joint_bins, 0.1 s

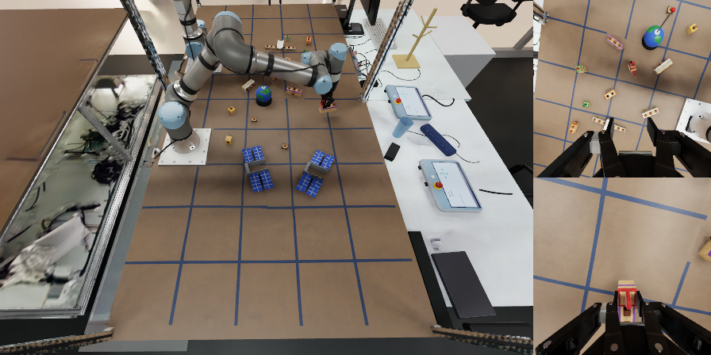R joints 97 -46 66 -111 -90 174, 751 -157 92, 0 0 -100, -22 98 0, 31. L joints -85 -87 -86 -97 91 80, 481 281 398, 0 0 -100, -97 -26 0, 55. Camera 434 -1131 991, -1 49 -87, 100 -1 -1

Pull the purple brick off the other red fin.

126 125 130 133 134 138 0 128 128 128 128 128 128 161
